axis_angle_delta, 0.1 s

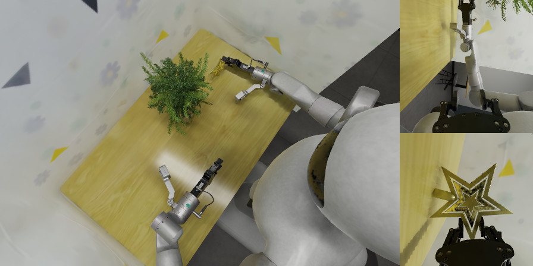R 460 -376 76, 98 13 -12, 7 31 95, 28. L 218 39 187, -4 -98 -21, 14 -21 97, 41. Camera 215 144 959, 15 -20 -97, -80 -60 0

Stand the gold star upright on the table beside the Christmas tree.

right position: 0.0 0.0 0.0; gripper: 5.0
left position: 0.0 0.0 0.0; rotation: 0.96 0.00 -0.29 0.1; gripper: 4.1
